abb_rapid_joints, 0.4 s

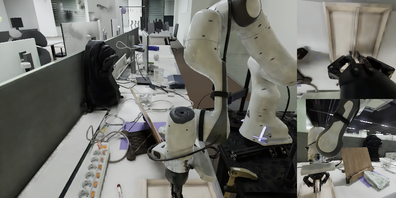R joints 9 39 26 -124 -41 155 64, 417 338 19, 0 -1 -100, -5 100 -1, 25. Camera 488 801 604, 4 -92 -40, -100 -5 0
MoveAbsJ [8.6,39.4,26.3,-123.9,-41.0,154.9,64.5], vmax, fine, tool0;
g_MoveTo 25.2;

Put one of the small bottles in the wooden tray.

MoveAbsJ [-2.9,23.6,40.0,-129.9,-26.6,146.1,59.5], vmax, fine, tool0;
g_MoveTo 34.4;
